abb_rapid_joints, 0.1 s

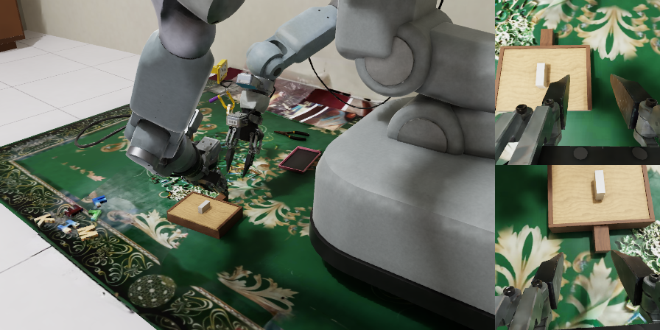R joints -26 69 -57 84 13 -33 -29, 291 136 95, -5 51 -86, 100 10 0, 48. L joints 57 -16 31 -87 -19 -18 35, 234 278 122, 6 -64 -76, -100 -10 0, 40. Camera -365 993 696, 51 -71 -48, -81 -58 -1
T_ROB_R: MoveAbsJ [-25.7,69.1,-56.8,83.5,13.4,-33.3,-29.2], vmax, fine, tool0;
T_ROB_R: g_MoveTo 47.9;
T_ROB_L: MoveAbsJ [56.8,-16.3,30.6,-87.4,-19.3,-18.3,35.0], vmax, fine, tool0;
T_ROB_L: g_MoveTo 39.7;

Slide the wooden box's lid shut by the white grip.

Stop;
